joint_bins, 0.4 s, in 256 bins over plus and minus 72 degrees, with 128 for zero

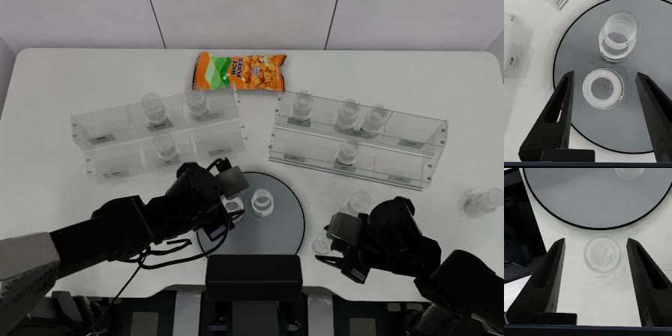R joints 45 71 -39 15 18 -19, 144 -127 115, 23 67 -71, 94 -34 -1, 53. L joints -56 91 -59 15 2 7, 217 45 127, 40 -54 -74, -85 -52 -9, 52. Camera 0 -1 865, 36 2 -93, 3 -100 -1

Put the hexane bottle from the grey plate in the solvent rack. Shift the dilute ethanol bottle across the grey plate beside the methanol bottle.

126 132 143 109 130 126 141 131 128 152 98 124 128 139
